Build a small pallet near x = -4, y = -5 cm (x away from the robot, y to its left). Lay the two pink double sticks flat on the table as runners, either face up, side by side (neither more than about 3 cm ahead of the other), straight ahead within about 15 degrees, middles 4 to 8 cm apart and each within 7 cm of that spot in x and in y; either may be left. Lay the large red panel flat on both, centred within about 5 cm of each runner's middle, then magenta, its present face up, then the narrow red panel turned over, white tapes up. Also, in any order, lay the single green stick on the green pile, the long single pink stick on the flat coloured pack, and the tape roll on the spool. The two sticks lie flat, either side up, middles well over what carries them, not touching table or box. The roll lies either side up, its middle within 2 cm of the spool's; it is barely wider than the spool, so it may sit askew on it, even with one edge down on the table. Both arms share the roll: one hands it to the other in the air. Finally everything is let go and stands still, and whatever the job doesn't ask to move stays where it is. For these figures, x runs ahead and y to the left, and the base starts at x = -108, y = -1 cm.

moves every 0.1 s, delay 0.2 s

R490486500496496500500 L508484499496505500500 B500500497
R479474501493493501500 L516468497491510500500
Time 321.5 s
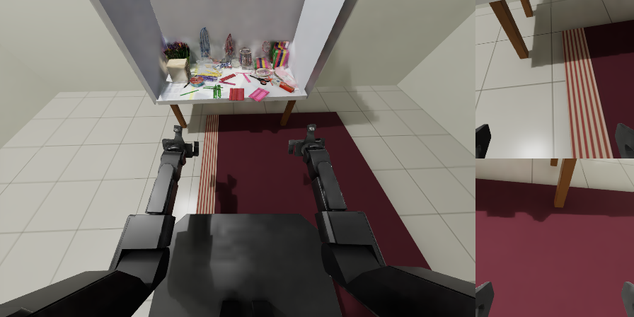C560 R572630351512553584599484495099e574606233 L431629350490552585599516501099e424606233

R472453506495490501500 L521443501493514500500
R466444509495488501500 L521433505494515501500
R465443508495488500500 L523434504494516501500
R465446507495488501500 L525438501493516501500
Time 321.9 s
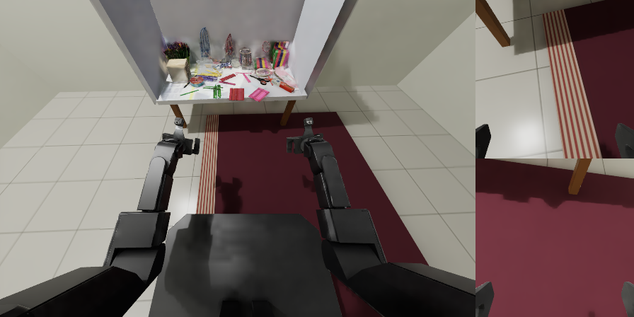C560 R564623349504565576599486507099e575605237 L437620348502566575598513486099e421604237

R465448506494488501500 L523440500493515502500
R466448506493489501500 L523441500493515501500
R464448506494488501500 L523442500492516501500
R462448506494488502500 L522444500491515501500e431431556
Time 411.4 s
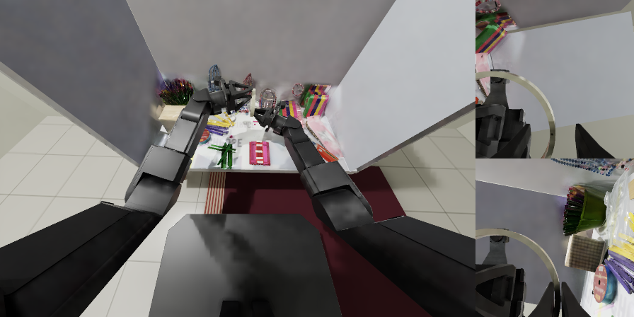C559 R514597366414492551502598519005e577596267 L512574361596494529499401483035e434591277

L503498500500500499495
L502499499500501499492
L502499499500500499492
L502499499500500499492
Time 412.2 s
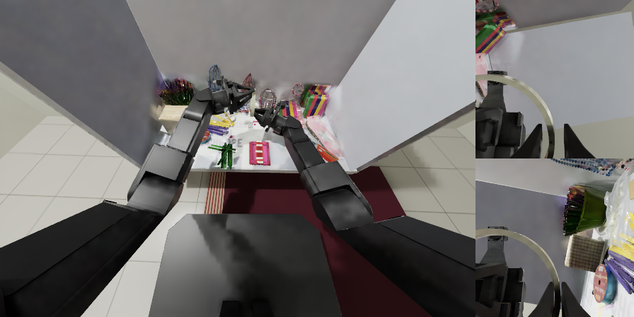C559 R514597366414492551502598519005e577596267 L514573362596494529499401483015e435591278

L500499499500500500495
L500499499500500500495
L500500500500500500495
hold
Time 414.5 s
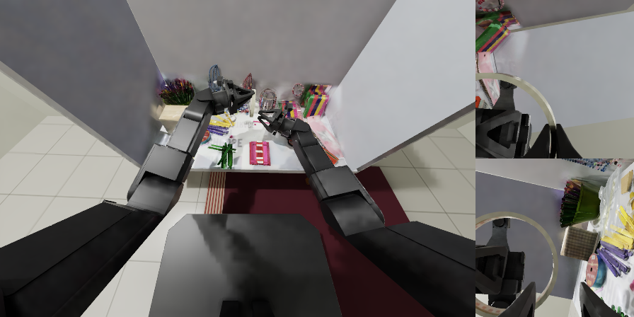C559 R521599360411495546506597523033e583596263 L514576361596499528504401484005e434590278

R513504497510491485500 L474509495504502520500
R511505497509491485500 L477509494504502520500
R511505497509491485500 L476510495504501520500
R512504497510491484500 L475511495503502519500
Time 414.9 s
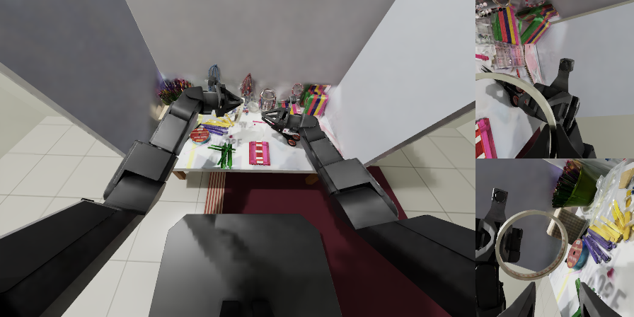C559 R524598358406506534520589540033e589591267 L503583359593525528531407481005e423586278

R513505498510491484500 L475510495503502519500
R513504498510491485500 L474511496503501520500
R514505499509491485500 L475511495503502519500
R514505499509491485500 L476511495503502519500e484487500
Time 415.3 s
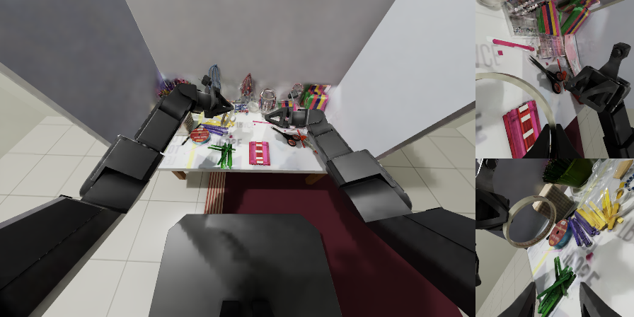C559 R528599356405521523531577556033e594586271 L494589358583548527554419478005e414580279

R511508501510491485500 L475512495503501520500e485488500
R508511502510491485500 L476510494503501519500
R504514502509491485500 L476511495503502519500
R503514501509491485500 L475512496503502519500
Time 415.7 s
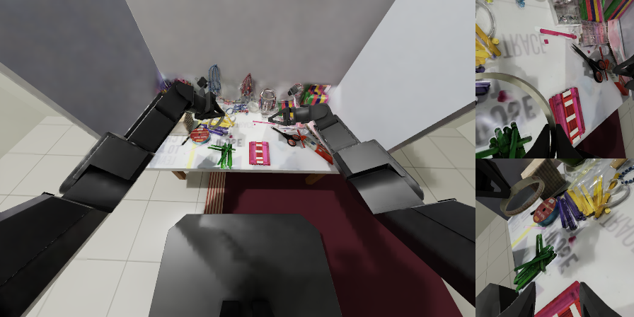C559 R531601355408537515536560572033e597580276 L484596356568568528574437475005e408576280

R501513501509492486500 L477516496502502519500
R500511502509491486500 L479518496502502519500
R498511501510490486500 L481519498502501520500
R498510503510491486500 L483520498502501519500
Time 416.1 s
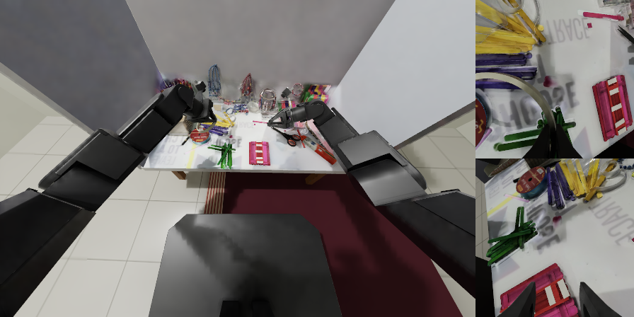C559 R532607355417554510537541583033e597576280 L475603355548583529587460472005e404571281

R495509501509491487500 L486522499502502519500
R492509500510490487500 L485525499501501519500
R491508500510489487500 L487529501500500516500
R491506500510490488500 L488533503500500512500
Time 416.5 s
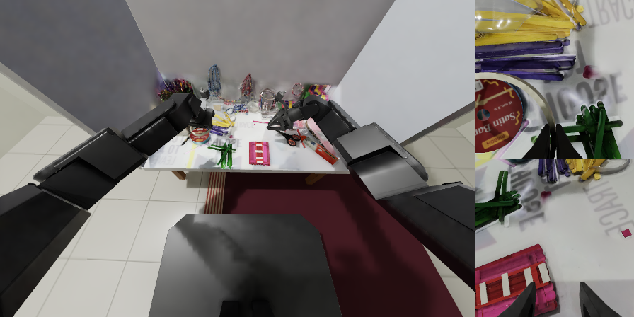C559 R533612356428569509533522592033e596573284 L470611354525591532594485469005e404568283

R491500501507493492500 L492524503500499507500
R490501499506493494500 L495522501499499503500
R491505500507493493500 L495521502
R490506500506493493500 L493525499
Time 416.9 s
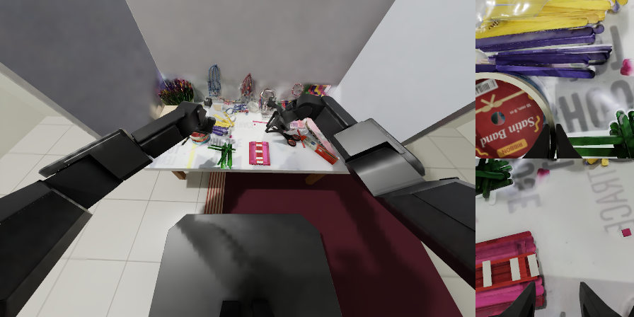C559 R532616356439578510525508596033e594572286 L466620356512593534595499469005e406568285

R489505499504495496500 L494518497
R489504500502498499500e491504502 L496510498
R492506500 L498504499
R491505500 L498504499
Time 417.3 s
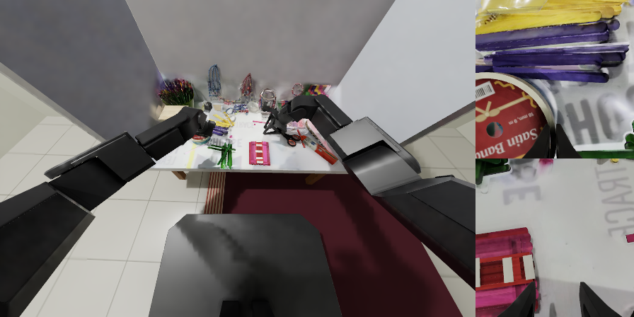C559 R530619356444582511519500598033e592572287 L465625356511594533595499469005e407569284

R494508498 L498504499
R497511498 L498504499
R497512498 L499503499
R497510497 L500502499
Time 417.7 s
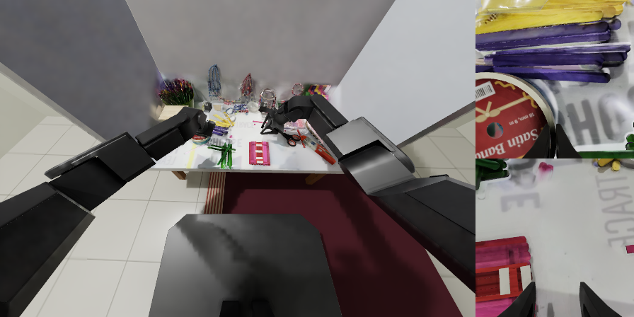C559 R527620357444582512518498598033e590572288 L465626356511594533595499470005e407569285

R498507497
R499505497
R499505497
R499505497
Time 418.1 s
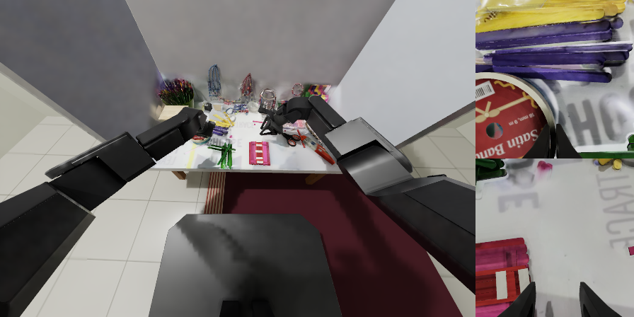C559 R526621357443582512519498598033e590572288 L465626356511594533595500470005e407569285

R498505497
R499504498
R499502498
hold
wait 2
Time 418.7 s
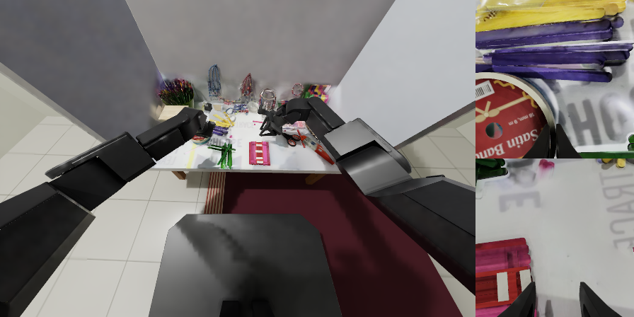C559 R526622356444582512519499598033e589573288 L465626356511594533595500470005e407570285

hold
hold
L500500500500500500520
L500500500500500500520
L500500500500500500513
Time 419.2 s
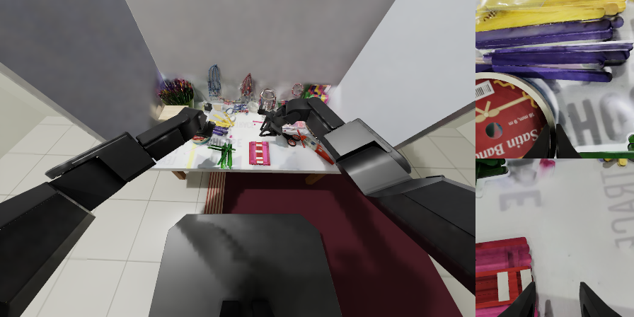C559 R526623356444582511519499598033e589573288 L465626356511594533595500470008e407570285

hold
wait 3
L500489500
L500479500
L501460498507502497500
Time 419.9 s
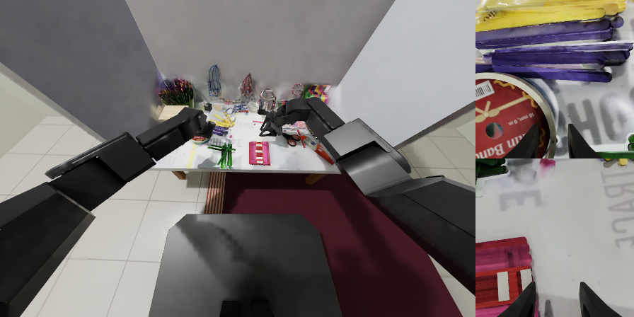C559 R526623356444582511519499598033e589573288 L464626356511594532595500470023e407569284

L504444497514505495500
L500440487516506495500
L501444479515505495500
L505453471513506495500
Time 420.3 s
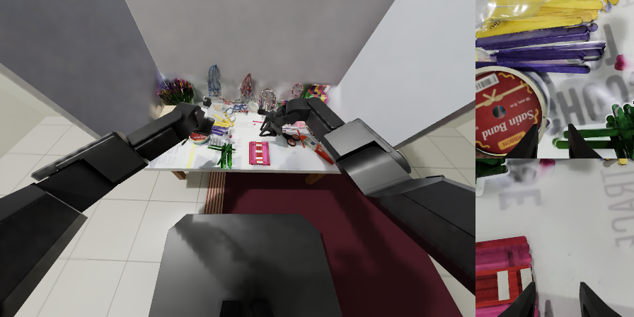C559 R526623356444582511519499598033e589573288 L465615353514591538594499467023e402567282

L506459470512506495500
L503473482508504496500
L501484493504502498500e494501492
L500492499
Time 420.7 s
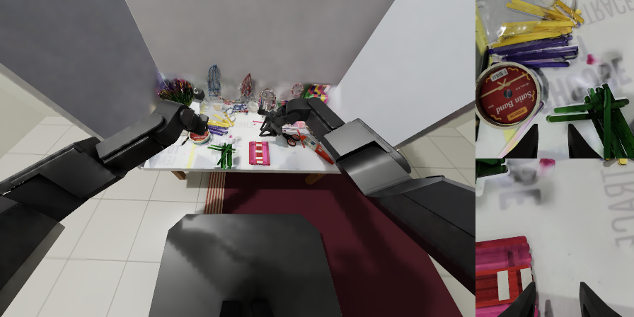C559 R526623356444582511519499598033e589573288 L466600344522584551592499462023e394565276

L499494500
L499494500
L500493501
L501495500
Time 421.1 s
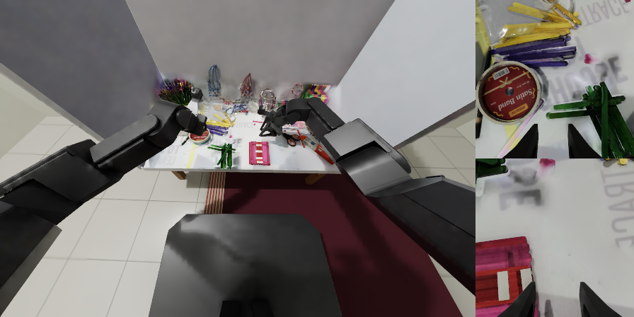C559 R526623356444582511519499598033e589573288 L465599343522583552592499462023e393566274

L500496500
L500497500
hold
hold
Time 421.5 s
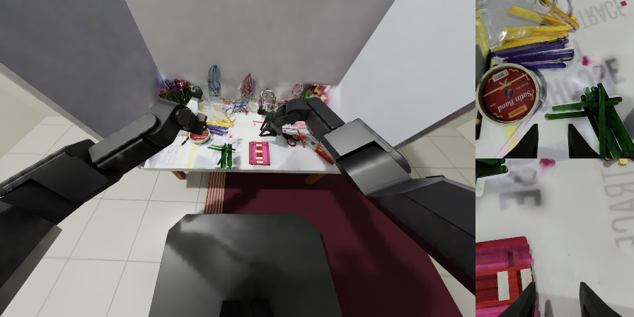C559 R526623356444582511519499598033e589573288 L466598343523582552592499461023e393566274

hold
B506501500
B511501500
B516501500
B520501500
B521501500
B522501500
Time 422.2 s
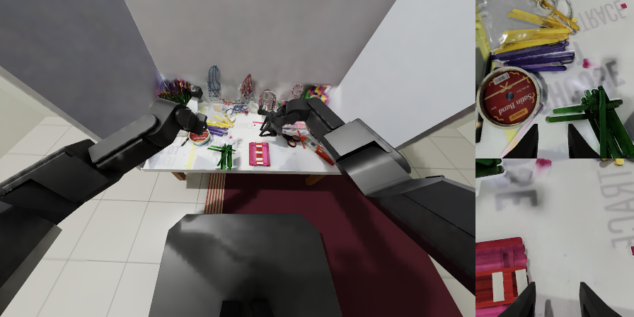C559 R526623357444582511519499598033e589573288 L466598343523582552592499461023e393566274

B521501500
B521501501
B521501500
B521501500
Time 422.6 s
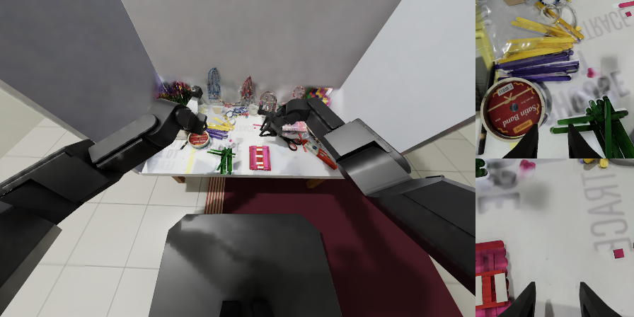C560 R527627358444582509515499599033e592577292 L467602343521582553593499464023e396570272

B521501500
B521501500
B521501500
B521501500
